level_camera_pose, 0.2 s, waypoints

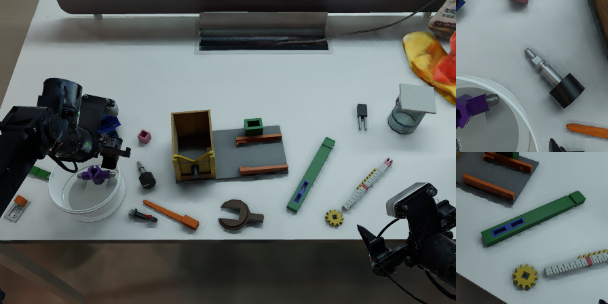R 265 659 259, -39 57 72, 88 -1 48, 88. L -255 713 420, 16 93 34, 97 -8 -23, 46. Camera 852, 0 86 51, 100 0 0
R566665315461557572588499548088 L436678355516593534597492477046

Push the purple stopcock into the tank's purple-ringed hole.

R572664312458557571586500551088 L432680354509595531599494489046
